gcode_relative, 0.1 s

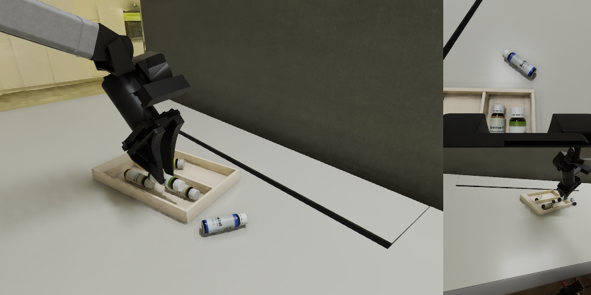R 532 -40 62, 19 -64 -74, -96 -29 0, 20. Camera 308 -485 349, 57 70 -43, 77 -64 -1

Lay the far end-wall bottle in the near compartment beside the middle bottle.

G91 G1 X0.3 Y-0.3 Z0.2 A0.0 B0.0 C0.0 S9.1
